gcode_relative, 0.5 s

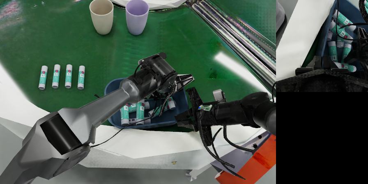R 266 -167 71, 20 63 -75, 81 33 49, 4. L 367 -142 49, 27 -26 -93, -22 92 -32, 31. Camera 3 2 730, 47 -7 -88, -3 -100 6

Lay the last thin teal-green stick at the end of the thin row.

T1 G91 G1 X0.0 Y0.0 Z0.0 A0.0 B0.0 C0.0 S0.6
T2 G91 G1 X0.5 Y0.1 Z-0.4 A0.0 B0.0 C0.0 S31.9
